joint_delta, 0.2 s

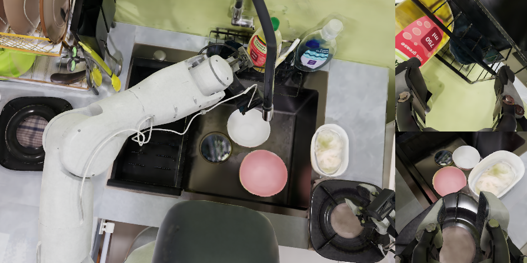R joints -1 32 -10 -116 -30 -52 -1, 289 -371 150, 53 69 -49, 79 -61 -1, 40. L joints -32 -88 42 -69 59 -31 -7, 597 -24 150, 51 -26 -82, -46 72 -52, 86. Camera 161 14 1166, 23 3 -97, 14 -99 0

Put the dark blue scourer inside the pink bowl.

R500500500500500500500499 L499454576584716544695503
